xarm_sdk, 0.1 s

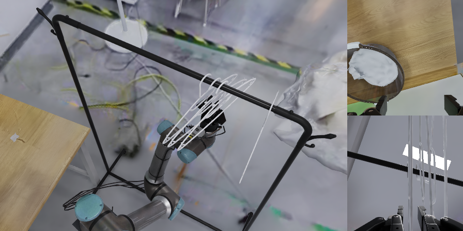R -174 -843 534, -1 -1 100, -100 4 0, 27. L 379 356 436, 48 2 -88, -1 100 1, 87. Camera -566 -134 1671, 34 -42 -84, -76 -65 1
right.set_servo_cartesian([-173.7, -842.8, 533.8, -0.3, -0.3, 87.5])
right.set_gripper_position(258)
left.set_servo_cartesian([379.3, 355.6, 436.3, 179.1, 28.6, 179.9])
left.set_gripper_position(844)

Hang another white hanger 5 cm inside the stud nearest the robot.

right.set_servo_cartesian([-173.7, -842.9, 552.3, -0.3, -0.1, 87.5])
right.set_gripper_position(2)
left.set_gripper_position(850)
